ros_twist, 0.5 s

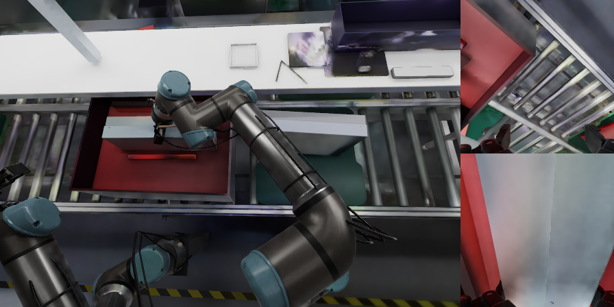R 465 294 305, -1 49 -87, -100 0 2, 86. L 249 629 461, 39 34 -86, -66 75 0, 88. Camera 156 -27 1037, 28 7 -96, 2 -100 -7

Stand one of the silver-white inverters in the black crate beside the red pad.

right_twist: {linear: {x: 0.000, y: 0.000, z: -0.056}, angular: {x: 0.00, y: 0.00, z: 0.00}}
right_gripper: {position: 0.045}
left_twist: {linear: {x: 0.000, y: 0.000, z: 0.000}, angular: {x: 0.00, y: 0.00, z: 0.00}}
left_gripper: {position: 0.088}
